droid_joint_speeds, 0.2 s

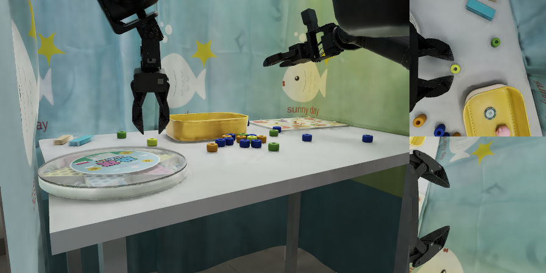R joints -1 -9 -1 -119 -9 41 7, 591 -225 219, 94 15 -29, 16 -99 -1, 92. L joints -43 57 -51 -92 88 68 25, 446 314 44, 24 -8 -97, -34 -94 -1, 37. Camera -363 626 194, 84 -50 -19, -51 -86 0

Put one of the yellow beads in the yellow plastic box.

[0.00, 0.00, 0.00, 0.00, 0.00, 0.00, 0.00, 0.00, 0.01, -0.10, -0.09, 0.14, -0.23, -0.10, -0.18, 0.61]
